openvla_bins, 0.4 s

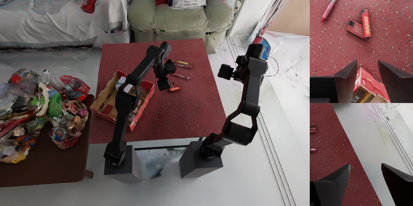R 404 -122 819, 21 2 98, 92 33 -21, 50. L 44 -124 936, 19 40 89, 24 87 -44, 33. Camera 879, -1 -49 -87

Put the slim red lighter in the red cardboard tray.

128 128 128 128 128 128 151 154 138 153 123 122 110 101
